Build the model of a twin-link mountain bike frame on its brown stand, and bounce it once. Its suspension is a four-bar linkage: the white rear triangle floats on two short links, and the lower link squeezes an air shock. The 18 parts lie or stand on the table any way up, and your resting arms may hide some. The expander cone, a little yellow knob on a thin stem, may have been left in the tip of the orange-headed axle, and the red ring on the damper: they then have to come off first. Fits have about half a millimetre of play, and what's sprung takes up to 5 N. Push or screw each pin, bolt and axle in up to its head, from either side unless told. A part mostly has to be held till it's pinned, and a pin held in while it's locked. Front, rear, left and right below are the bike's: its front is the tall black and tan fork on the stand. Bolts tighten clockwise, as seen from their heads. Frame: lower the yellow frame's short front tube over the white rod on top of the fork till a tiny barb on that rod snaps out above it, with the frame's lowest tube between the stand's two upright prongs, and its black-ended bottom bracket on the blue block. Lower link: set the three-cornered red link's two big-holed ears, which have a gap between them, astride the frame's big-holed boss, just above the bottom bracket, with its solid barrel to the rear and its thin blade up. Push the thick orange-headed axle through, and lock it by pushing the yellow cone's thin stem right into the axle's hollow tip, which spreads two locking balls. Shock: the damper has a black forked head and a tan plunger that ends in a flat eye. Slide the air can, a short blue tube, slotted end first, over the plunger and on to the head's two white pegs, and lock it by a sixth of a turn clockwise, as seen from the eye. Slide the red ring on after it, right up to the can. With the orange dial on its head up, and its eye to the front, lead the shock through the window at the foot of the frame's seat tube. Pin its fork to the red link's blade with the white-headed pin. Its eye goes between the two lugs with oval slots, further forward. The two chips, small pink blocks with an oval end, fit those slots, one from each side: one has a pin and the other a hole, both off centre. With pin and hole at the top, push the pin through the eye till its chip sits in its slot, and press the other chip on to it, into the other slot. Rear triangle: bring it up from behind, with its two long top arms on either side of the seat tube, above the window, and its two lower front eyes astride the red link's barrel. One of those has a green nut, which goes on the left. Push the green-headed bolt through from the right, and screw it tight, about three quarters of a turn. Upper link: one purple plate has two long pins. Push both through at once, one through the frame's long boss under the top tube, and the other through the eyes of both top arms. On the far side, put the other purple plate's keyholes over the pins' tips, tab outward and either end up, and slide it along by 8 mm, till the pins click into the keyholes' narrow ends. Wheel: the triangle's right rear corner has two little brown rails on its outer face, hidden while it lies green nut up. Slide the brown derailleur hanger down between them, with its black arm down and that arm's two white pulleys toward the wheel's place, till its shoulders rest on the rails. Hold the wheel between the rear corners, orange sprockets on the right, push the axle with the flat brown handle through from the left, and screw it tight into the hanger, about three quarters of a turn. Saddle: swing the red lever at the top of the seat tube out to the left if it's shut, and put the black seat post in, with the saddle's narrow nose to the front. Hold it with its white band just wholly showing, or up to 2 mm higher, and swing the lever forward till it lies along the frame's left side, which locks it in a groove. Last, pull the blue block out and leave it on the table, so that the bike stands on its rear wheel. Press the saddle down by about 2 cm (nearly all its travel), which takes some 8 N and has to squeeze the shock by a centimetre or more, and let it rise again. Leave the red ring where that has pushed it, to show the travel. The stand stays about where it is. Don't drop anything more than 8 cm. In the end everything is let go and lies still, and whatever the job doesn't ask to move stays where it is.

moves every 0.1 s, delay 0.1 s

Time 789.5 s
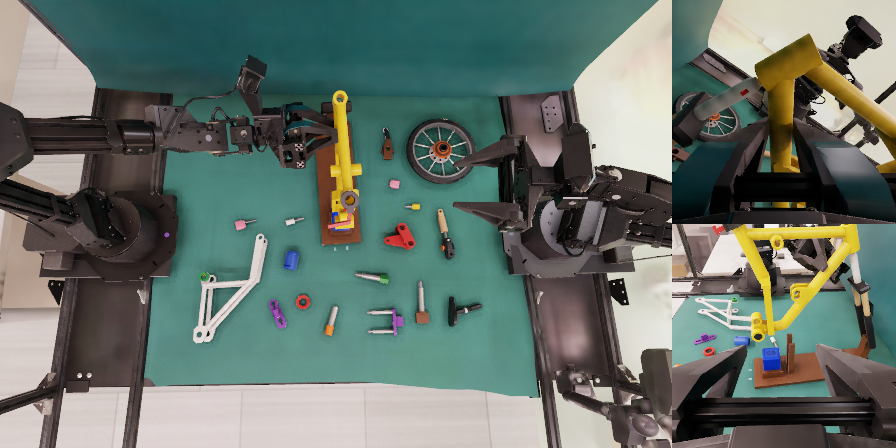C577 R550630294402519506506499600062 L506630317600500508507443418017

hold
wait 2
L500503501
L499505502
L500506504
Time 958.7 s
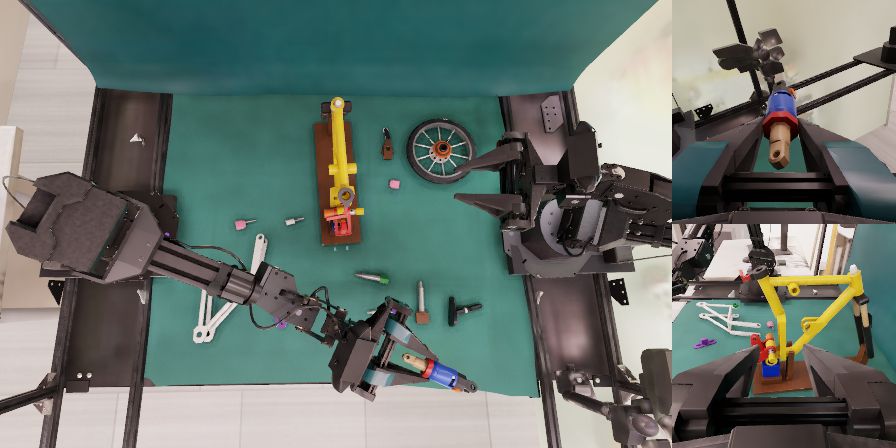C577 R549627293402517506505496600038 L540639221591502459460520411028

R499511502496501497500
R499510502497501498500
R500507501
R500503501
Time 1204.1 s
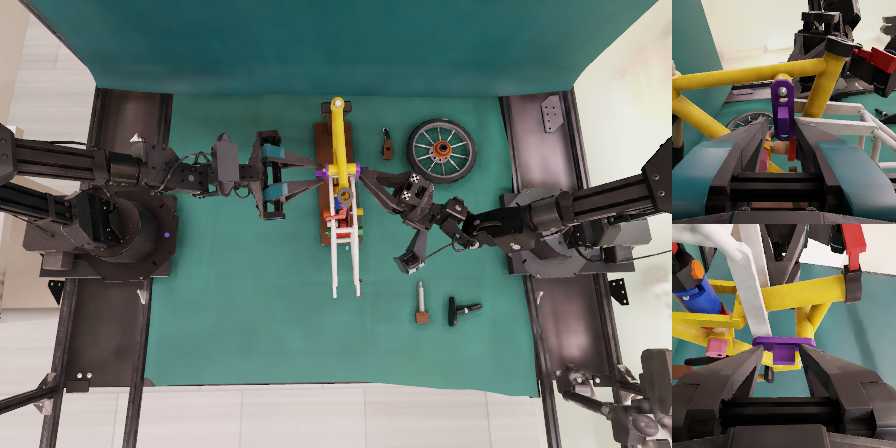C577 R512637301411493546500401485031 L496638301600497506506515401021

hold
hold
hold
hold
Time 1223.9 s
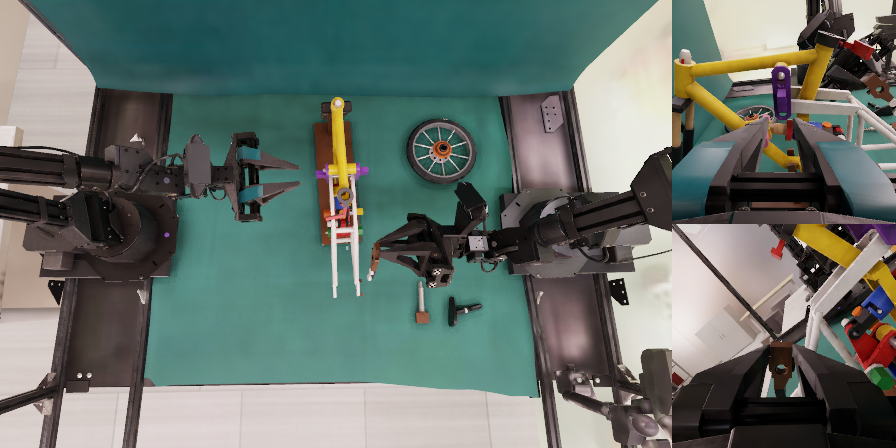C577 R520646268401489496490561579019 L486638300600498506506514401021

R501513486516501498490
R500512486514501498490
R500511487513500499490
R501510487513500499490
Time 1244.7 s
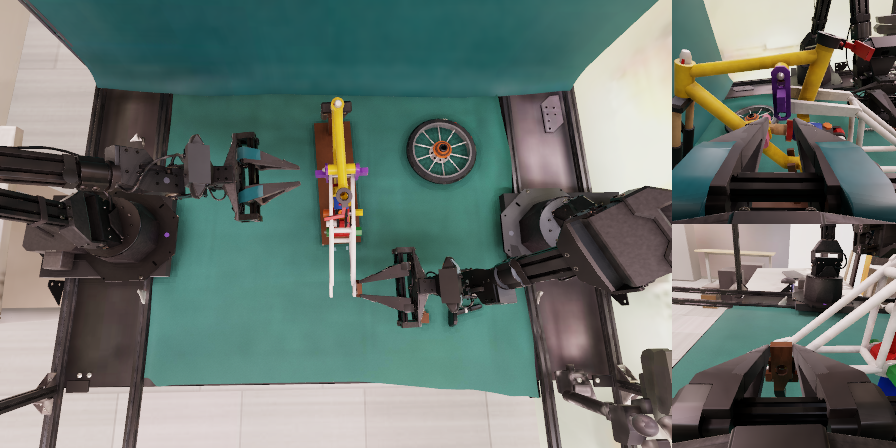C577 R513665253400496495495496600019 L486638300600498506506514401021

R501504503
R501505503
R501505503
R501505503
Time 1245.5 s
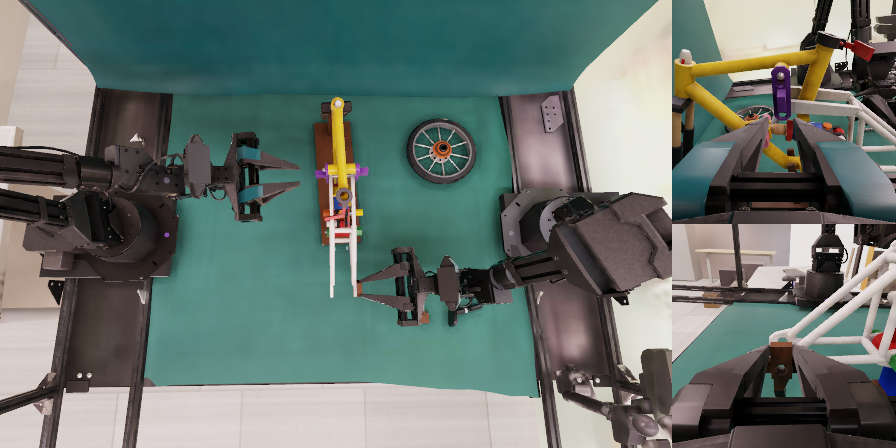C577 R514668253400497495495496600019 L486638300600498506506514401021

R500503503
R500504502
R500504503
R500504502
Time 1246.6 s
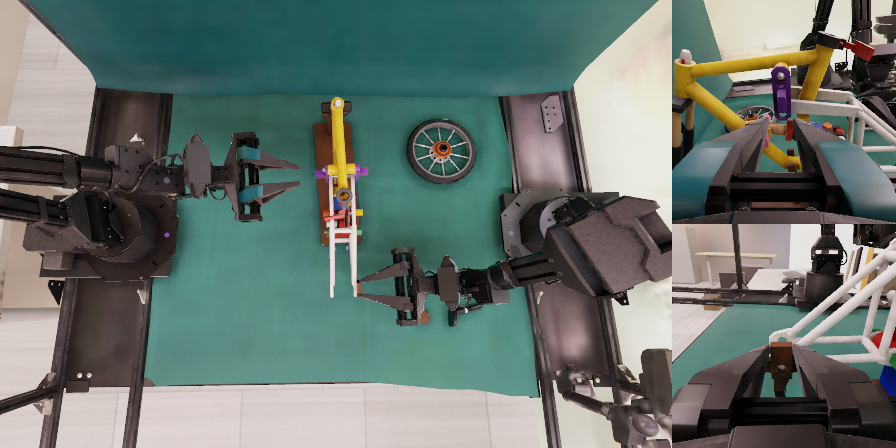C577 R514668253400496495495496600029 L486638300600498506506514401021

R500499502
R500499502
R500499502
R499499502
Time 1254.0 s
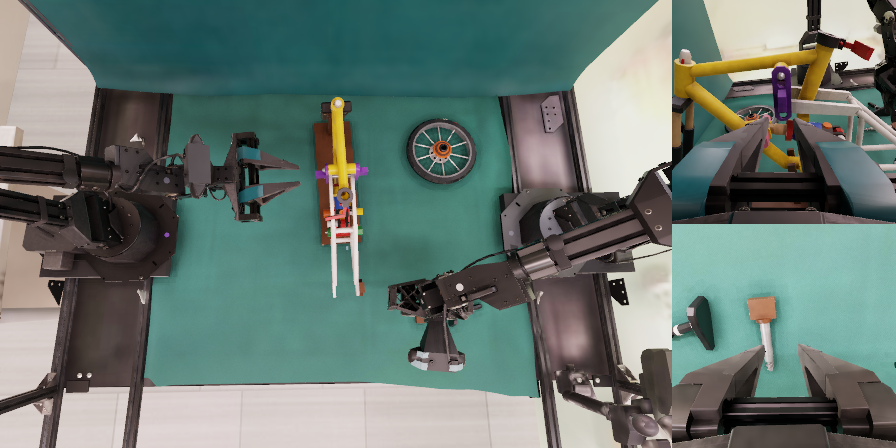C577 R546682245502599490400503507029 L486638300600498506506514401021

R504501505502497495500
R504501505502497496500
R505501505503497495500
R505500505503496495500
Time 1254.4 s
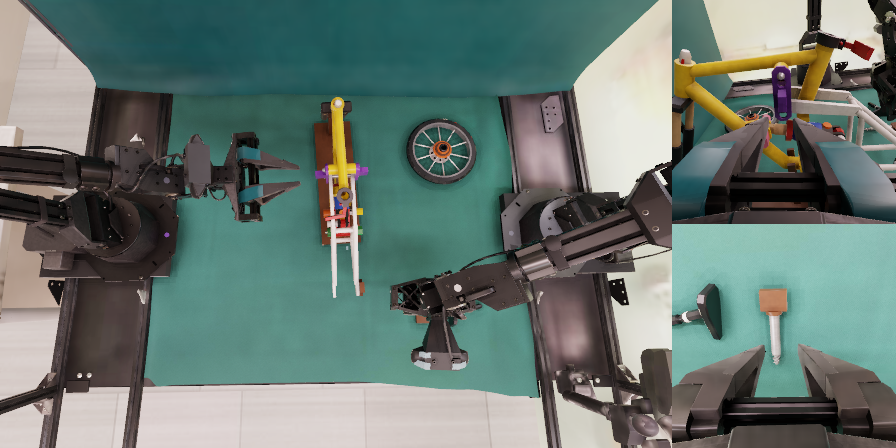C577 R548682247507600493400507503029 L486638300600498506506514401021

R504501504502497496500
R501501502
hold
hold
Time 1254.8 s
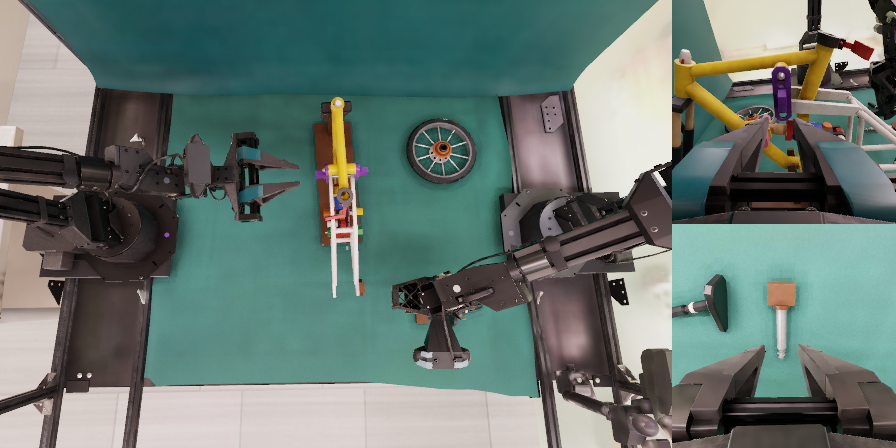C577 R549682248510599495400510500029 L486638300600498506506514401021

hold
hold
hold
hold
hold
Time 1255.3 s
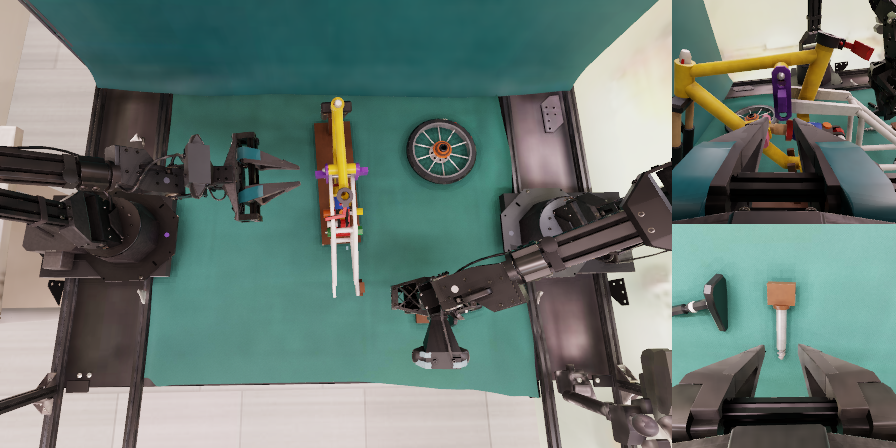C577 R549682248511599496401511500029 L486638300600498506506514401021

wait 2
R502506500499501503500
R503512500498501506500
R505516500498501507500
R506516499498501508500
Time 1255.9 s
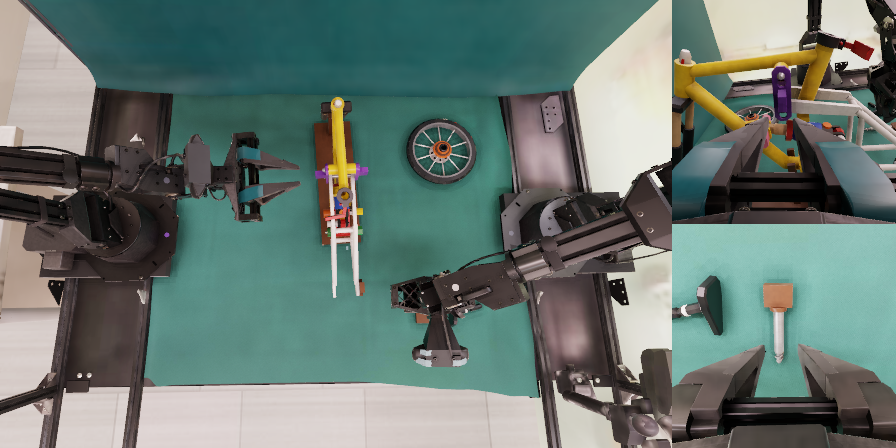C577 R549685248507600494400507501029 L486638300600498506506514401021

R505510499498501505500
R504509497499500503500
R505509498
R505510498
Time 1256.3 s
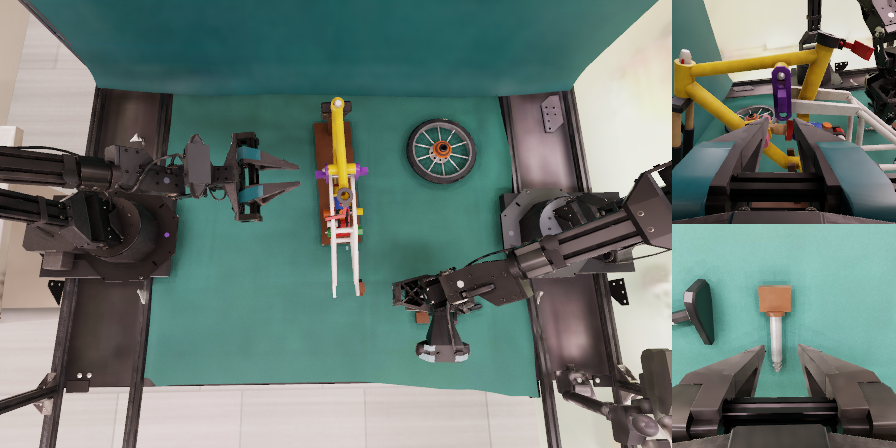C577 R549689248500600492400501502029 L486638300600498506506514401021

R506511498
R506511498
R506510497
R506509497
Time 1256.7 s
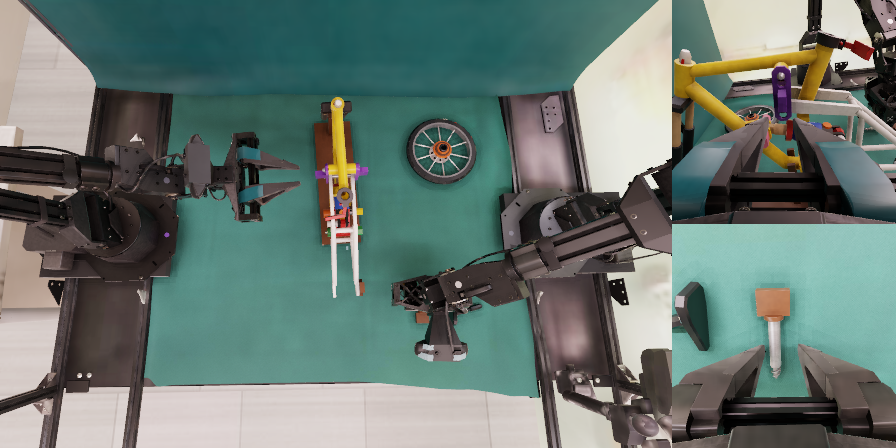C577 R549691248500600492400500502029 L486638300600498506506514401021

R506509498
R506507499
R506506499
R506505499
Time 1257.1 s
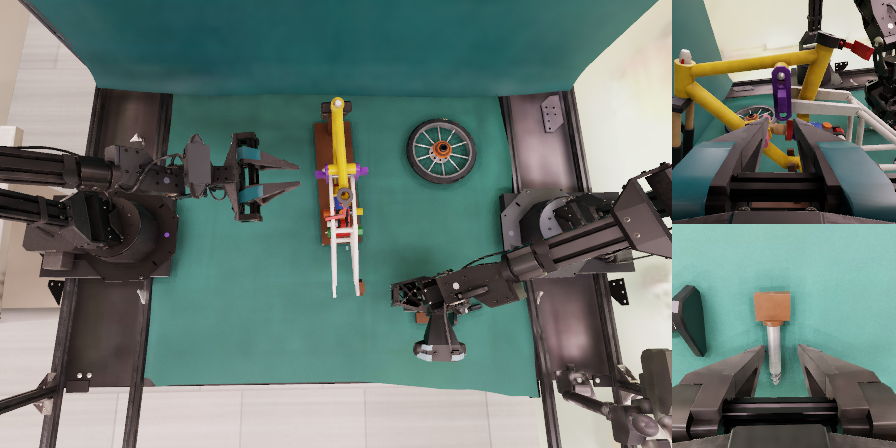C577 R549693248500600492400500502029 L486638300600498506506514401021

R506503499
R506503499
R506503499
R504502498
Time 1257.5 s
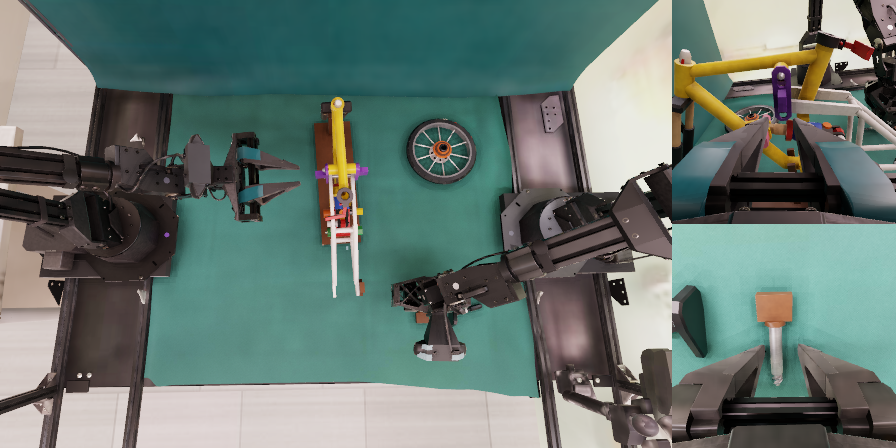C577 R549694248501600492400501502029 L486638300600498506506514401021

R503501499
R502501500
hold
hold
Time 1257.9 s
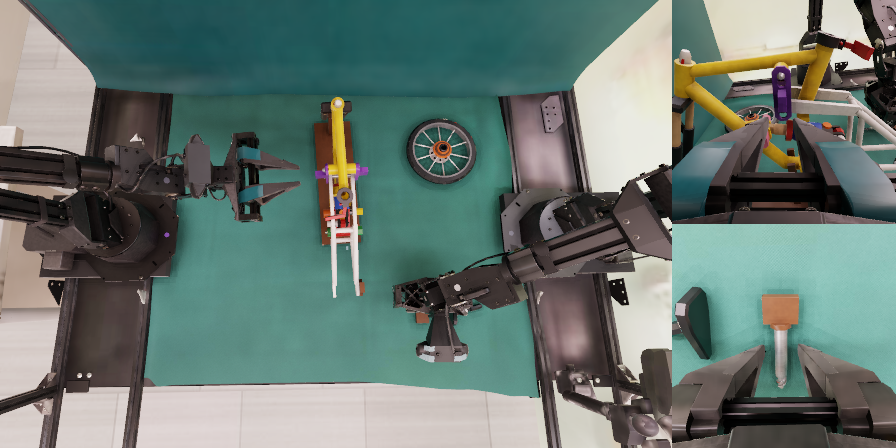C577 R550694248501600492400501501029 L486638300600498506506514401021

hold
R499499500500500500472
R500500500500500500472
R500500500500500500485
R500500500500500500492
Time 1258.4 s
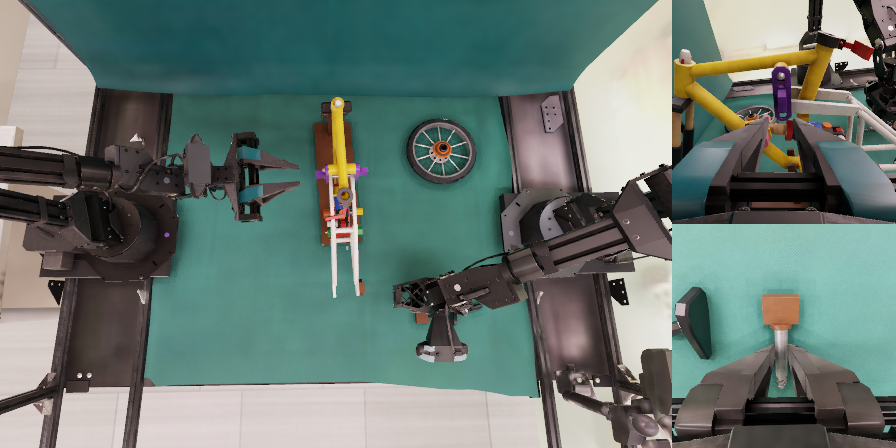C577 R550694248501600492400501501009 L486638300600498506506514401021

R500500500500500500492
R500499499500500500492
R500500500
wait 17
R500491500 L497503499496500502523
R499482499 L496505498492500503523
R493470497499504501492 L492508498487499505513
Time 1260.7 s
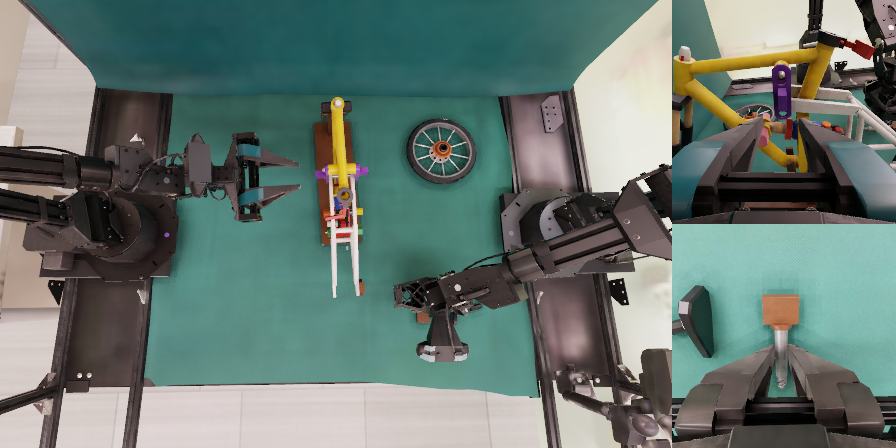C577 R551693248502600493400502501009 L486638300600499506506512401037

R487463496499509502492 L489511497484498506500
R480468494498515503492 L487512495482497507500
R477475493498518503492 L487512493481498507500
R475480493498520503492 L494509479485502506500
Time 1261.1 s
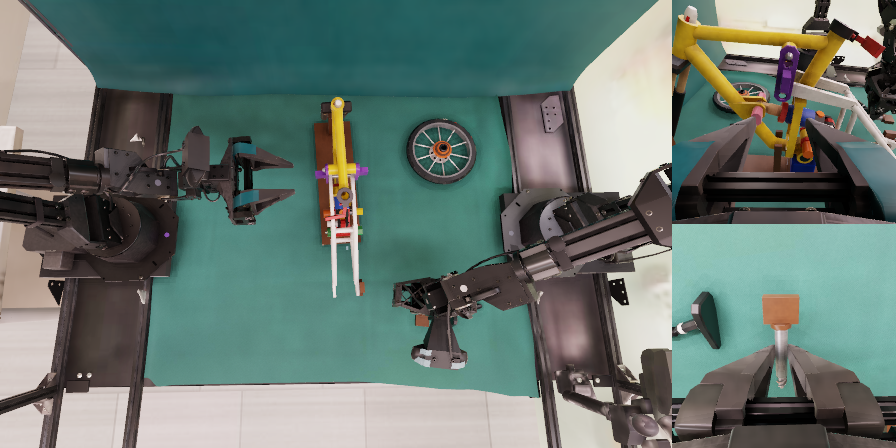C577 R547683246501600492401502516009 L482642300599509509510489401044

R475482494498520503492 L501506466488506505500
R482488497498513502492 L503503468493507503500
R483491497498511502492 L505500468497508502500
R483490497498513501492 L507495466498509500500
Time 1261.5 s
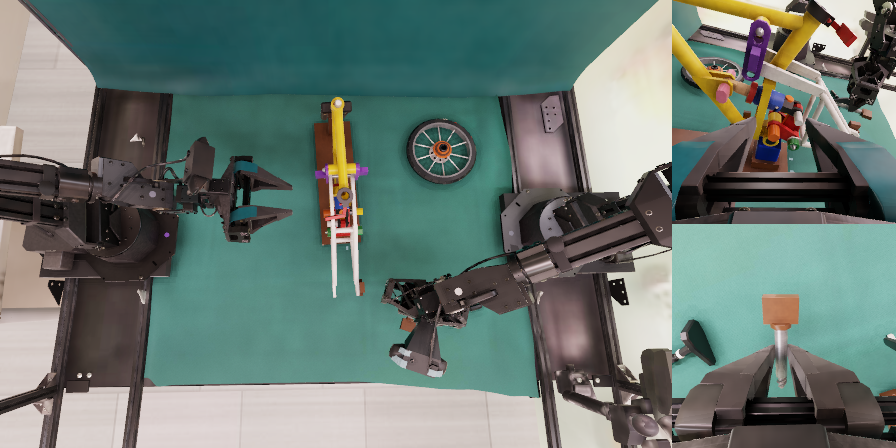C577 R541679244497599490406501534009 L482645290599514501505479402044

R482489496498514501492 L509493460499510500500
R482488497498515501492 L509493456499511500500
R481488497498515502492 L508493456499511500500
R481488497497514502492 L506495457499511500500
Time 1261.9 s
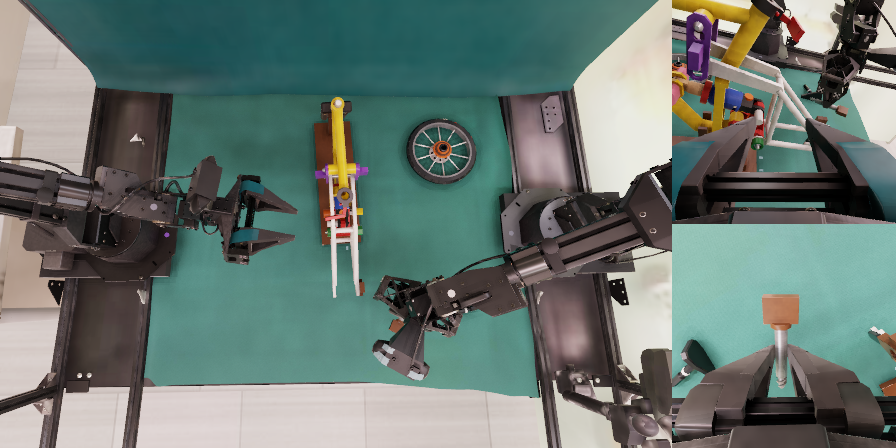C577 R537676243496599489412501548009 L485643278598515490494476403044

R482488497497514502492 L504495457500511501500
R482487497497515502492 L502495456500511501500
R482487497498515502492 L501495456500511501500
R481486497497515501492 L499495456500511500500
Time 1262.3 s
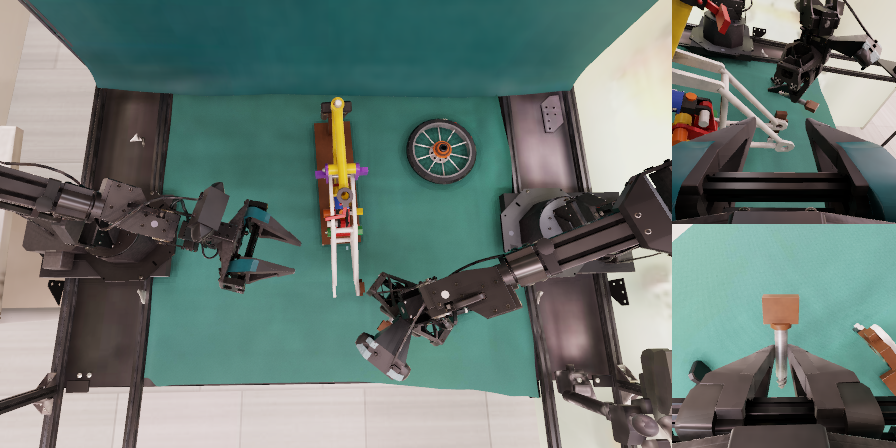C577 R532673241493599488422502563009 L486642263596516478482475405044

R480485498497516502492 L497495456500511500500
R482486499497514502492 L497496463500509500500
R481485498497515502492 L496496467500508500500
R478483497496518502492 L496496470500507500500
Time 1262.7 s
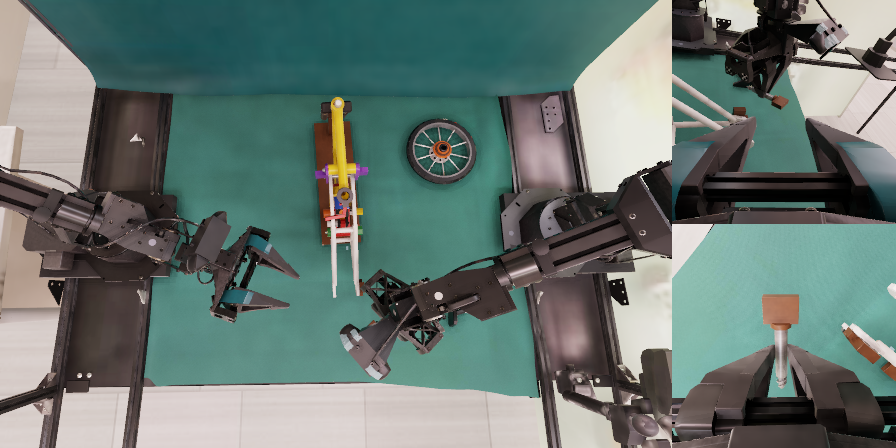C577 R526669240491599487436504577009 L484641248593517466471473408044

R477481496496520502492 L497497479500505500500
R476479497495521502492 L499496489
R476479498495521502492 L501497496
R477479498495521502492 L502497498
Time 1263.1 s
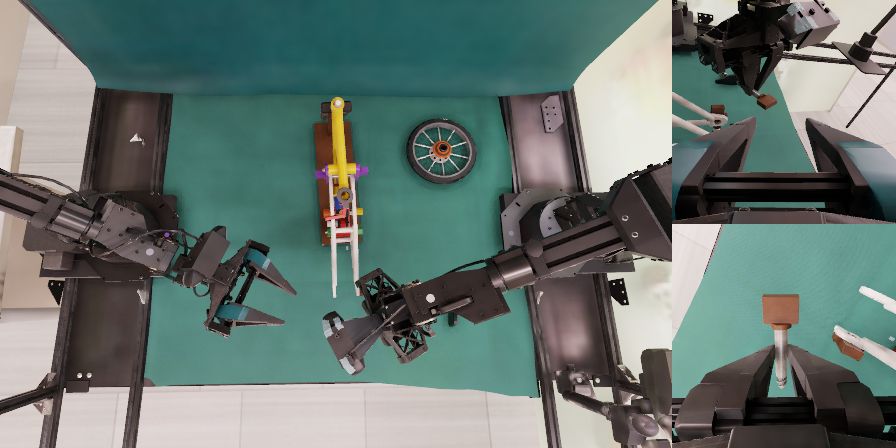C577 R521664238488598485455508589009 L483641244591517462468473409044

R477479498495521502492 L502497497
R477479498495520502492 L502497498
R478478499494520502492 L501498498
R478477499494520502492
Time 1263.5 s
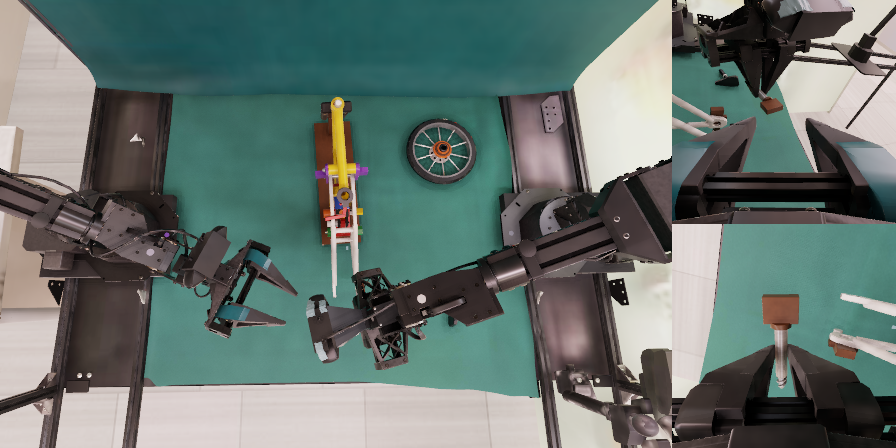C577 R515659237484597484479513597009 L484640244591516462467473410044

R478477500494521502492
R479477500494521502492
R480476500494520502492
R482478500495517502492
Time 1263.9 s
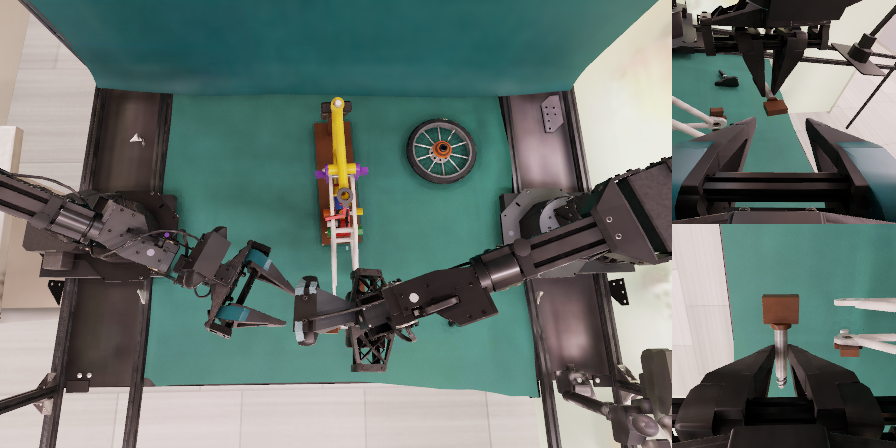C577 R508653236480596482507520598009 L484640243591516462467473410044

R485482501496513502492
R487483501496511502492
R488484501496509503492
R489484502497509503492
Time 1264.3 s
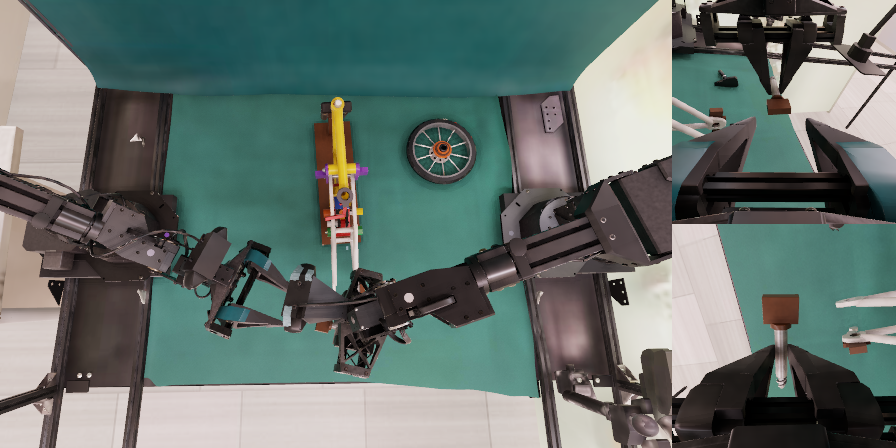C577 R505650235478596481520524595009 L484640243591516462467473410044

R490486502497508502492
R490486503497508502492
R490486502497508502492
R491487503498507503492
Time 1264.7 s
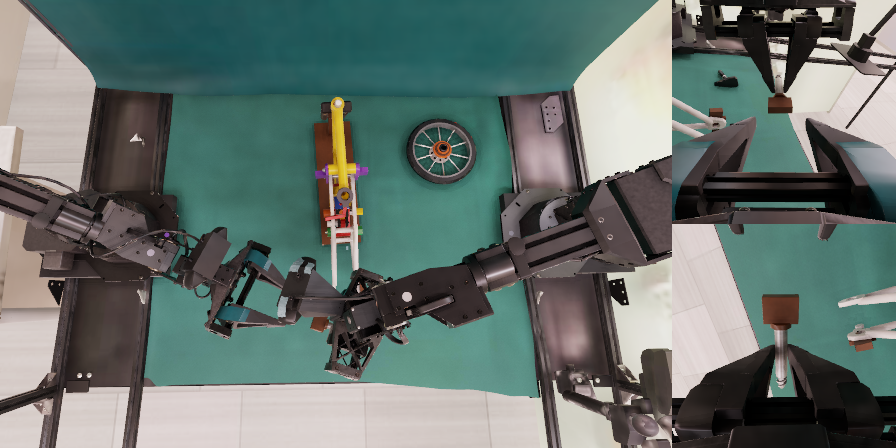C577 R503648235477595480529526592009 L484640243591516462467473410044

R493489502499504503492
R494490503499501503492
R495491503
R495492503
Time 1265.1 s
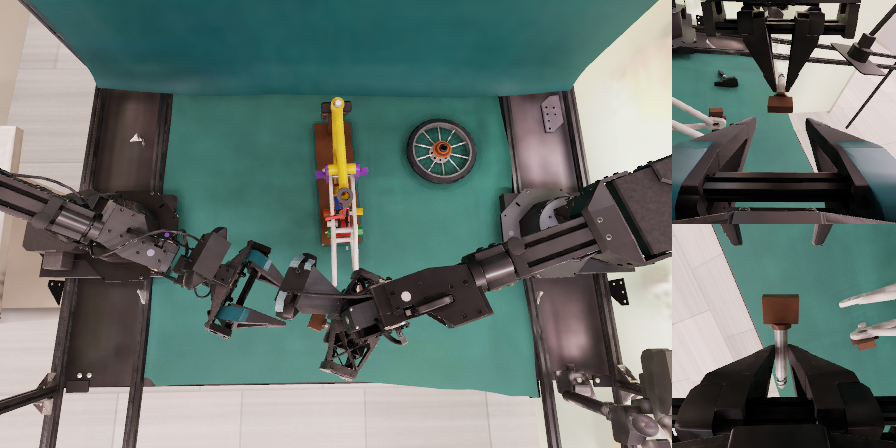C577 R503647235476595480533528590009 L484640243591516462467473410044

R495492503
R495492503
R496492502
R498494501
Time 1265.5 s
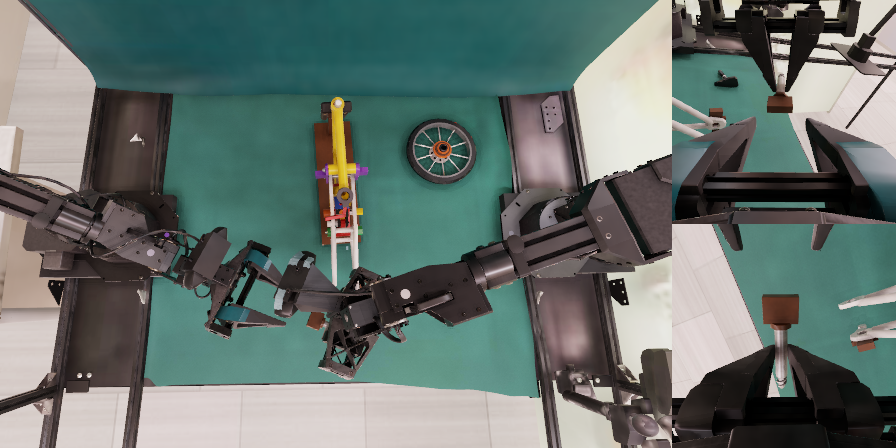C577 R502646235475595479533528590009 L484640243591516462467473410044

R498495501
R499495500
R500496500
R500497500
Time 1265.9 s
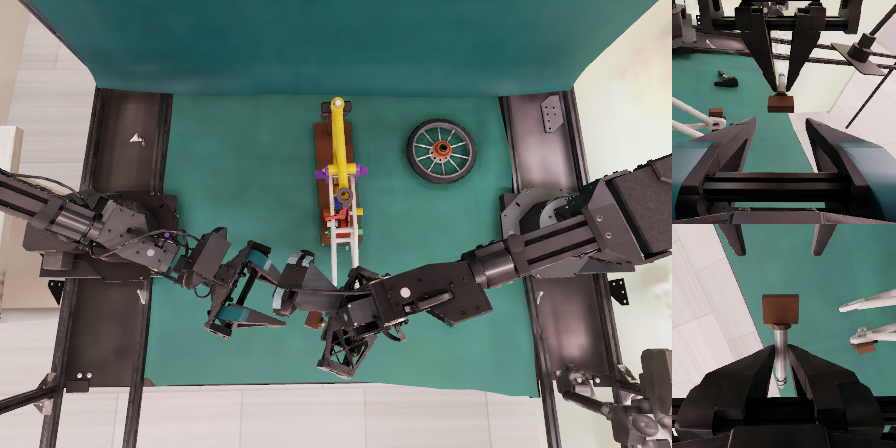C577 R501645236474594479533529590009 L484640243591516462467473410044

R501498501
hold
hold
hold
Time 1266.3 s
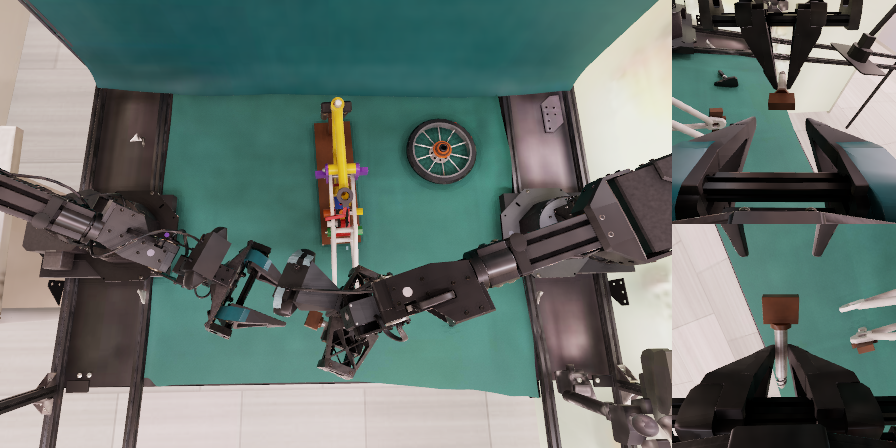C577 R501644236474594479533529590009 L484640243591516462467473410044

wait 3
L504501498
L508503496
L512503494
L513503494499499499500
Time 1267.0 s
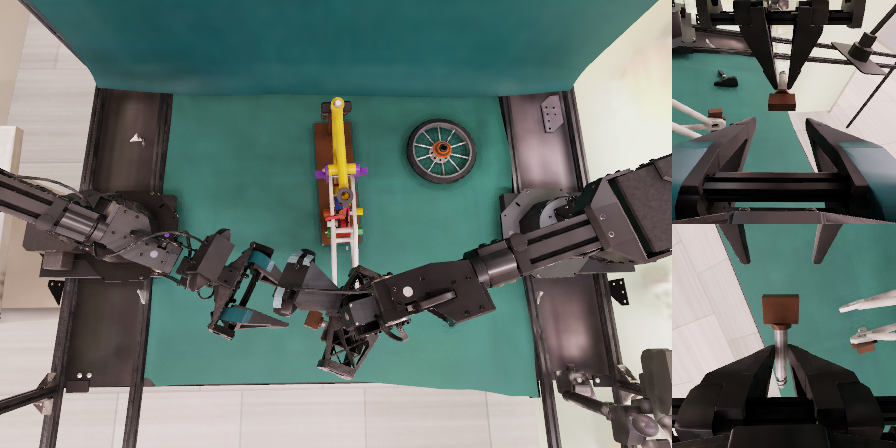C577 R501644236473594479532529590009 L486641243591517462467473409044

L513503494
L511501493
L510501495
L508500495
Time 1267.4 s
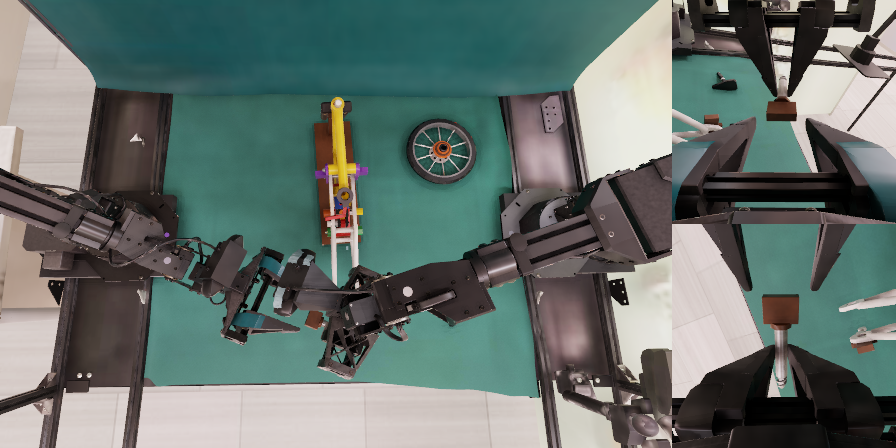C577 R501645236474594479532529590009 L490642241591516463468473409044

L508501496
L507500496
L506500497
L505499497
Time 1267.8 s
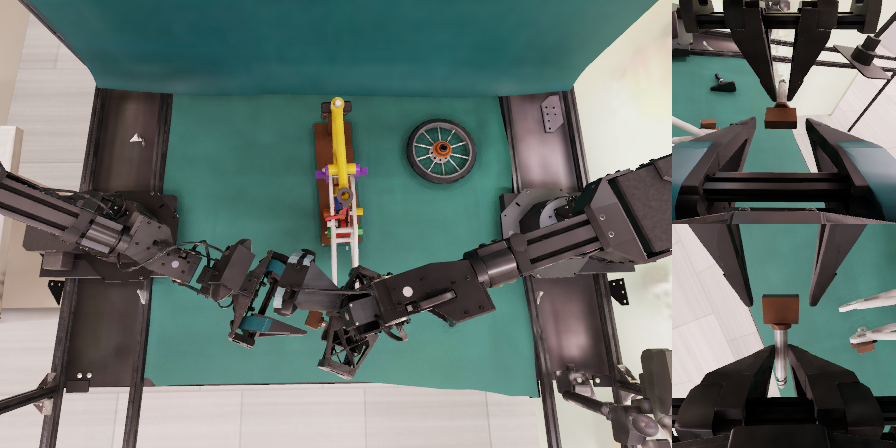C577 R501645236474594479532529590009 L492643240591516463468473409044

L504499498
L503499498
L502499499
hold
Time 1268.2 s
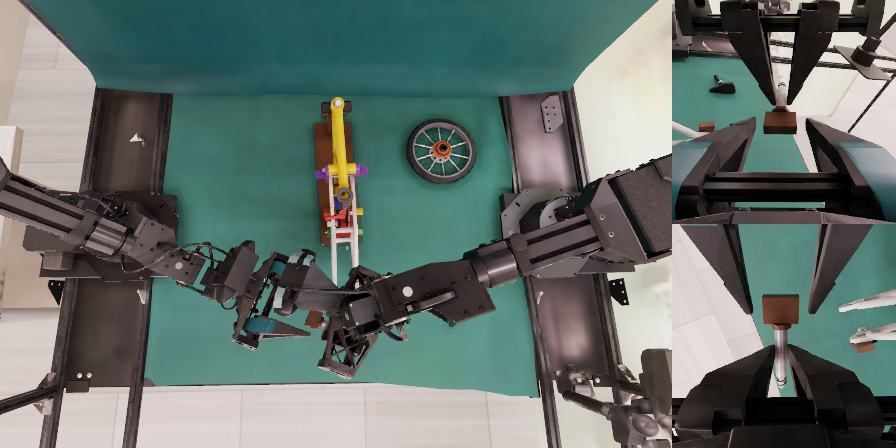C577 R501645236474594479532529590009 L494643239591516463468473409044

hold
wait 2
L500499500499500500460
L500499500499501500460
L500499500500500500471
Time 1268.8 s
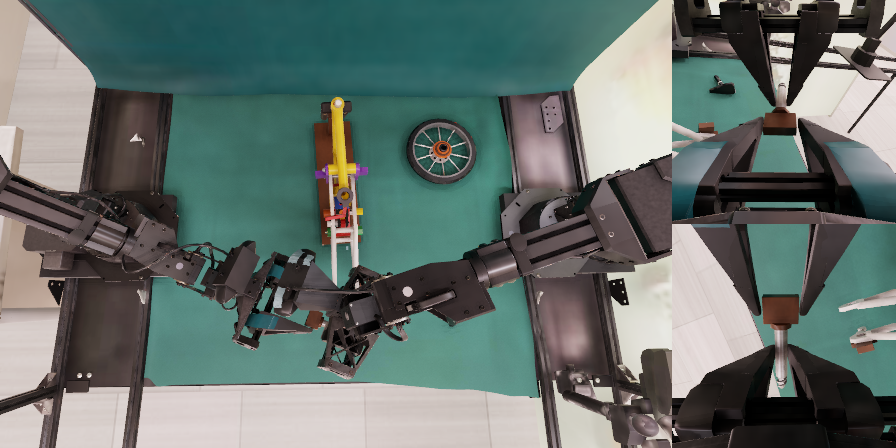C577 R501645236474594479532529590009 L494643239591516462468473409027

L500499500500500500474
L500500500500500500474
L500499499500500500474
hold
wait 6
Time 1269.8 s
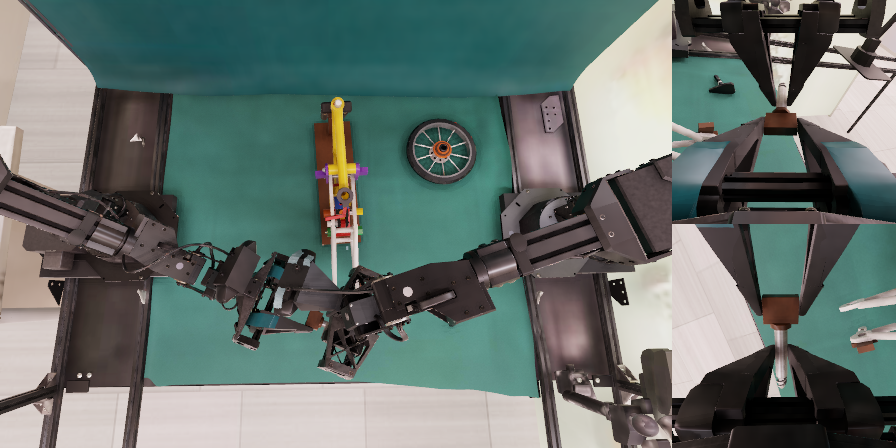C577 R501645236474594479532529590009 L494643239591516463468472409027

hold
hold
R499500500500501500518
R499499500500501500518
R500499500500500500514
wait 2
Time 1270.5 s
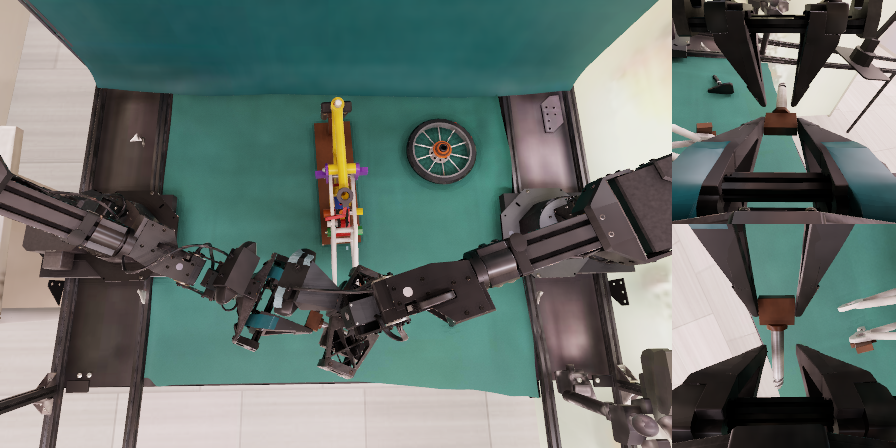C577 R501645236474594480533529590025 L494642239591516462467472410027

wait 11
R503488503
R506475506
R502462517500502504510
R495455529500504507509
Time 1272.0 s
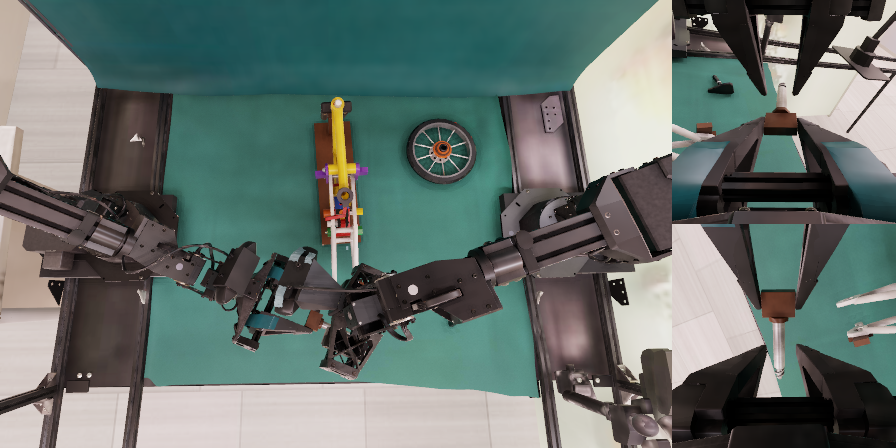C577 R503638237473594479533529590030 L494642239591516462467472410027

R488463536501506509505
R484472538501507510500
R482480537501507511500
R482481536501507512500
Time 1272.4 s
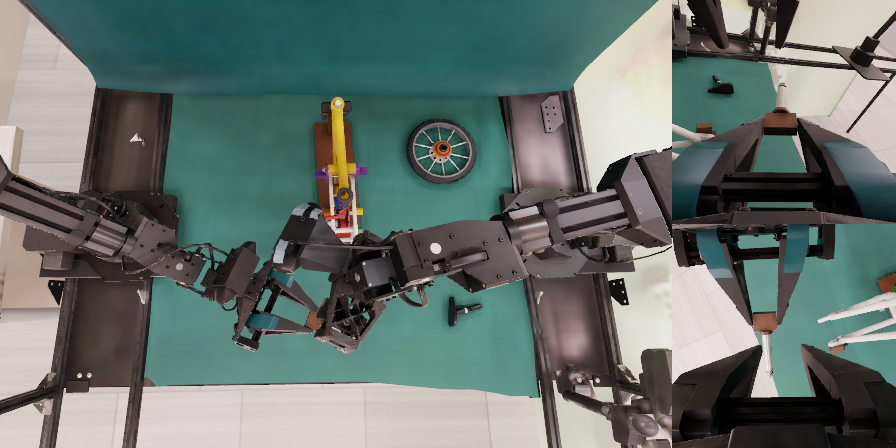C577 R499628248463591482536532588034 L494642239591516462467472410027

R485481537502506511500
R487483538503506510500
R488485539503507509500
R489484538503507509500
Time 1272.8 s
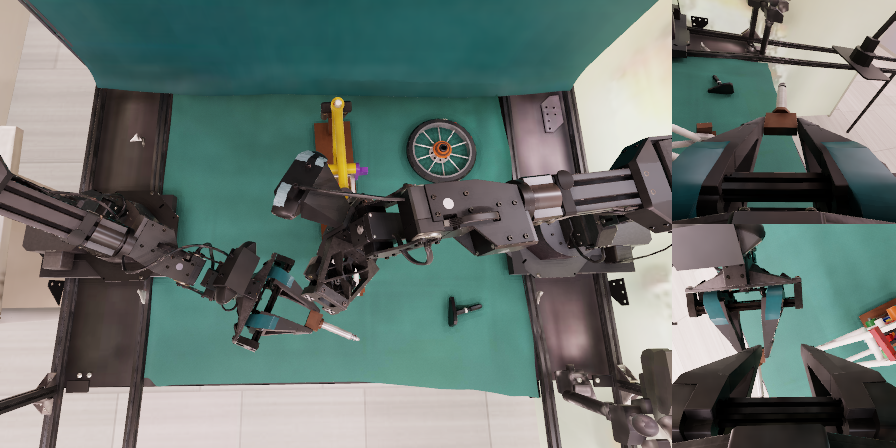C577 R493620260449585487538536585034 L494642239591516462467472410027

R490484539503506509500
R492483539503506510500
R493483539504506510500
R494483539504507509500
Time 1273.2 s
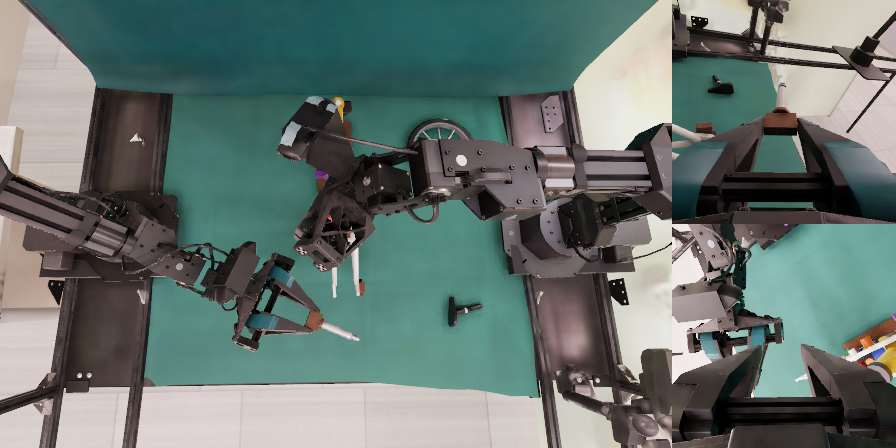C577 R490613273439579493540538583034 L494642239591516462467472410027

R495479545505507511500
R496475552506508512500
R500477551505509511500
R504483546504509508500
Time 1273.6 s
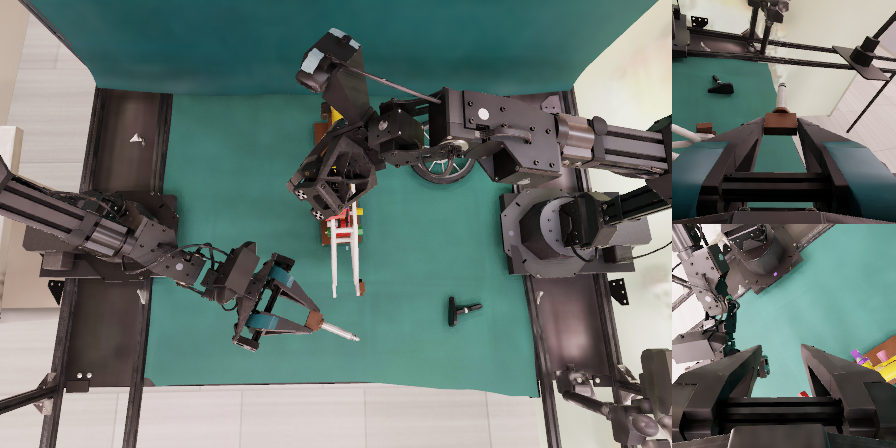C577 R488604289428569504542540581034 L494642239591516462467472410027

R505487539503507506500
R513498535497508501500
R521511533491509496500
R519514524491508495500
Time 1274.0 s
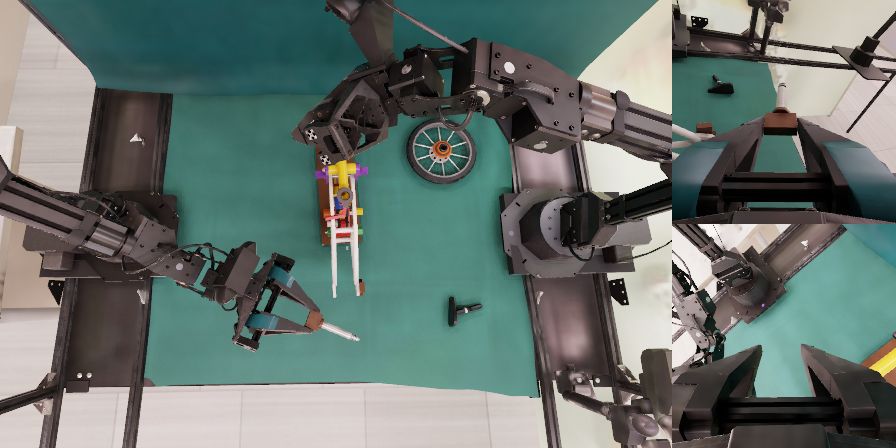C577 R491599303425565511548543577034 L494642239591516462467472410027

R522518521488508493500
R526519518485509492500
R531521519483510491500
R533521522482511491500
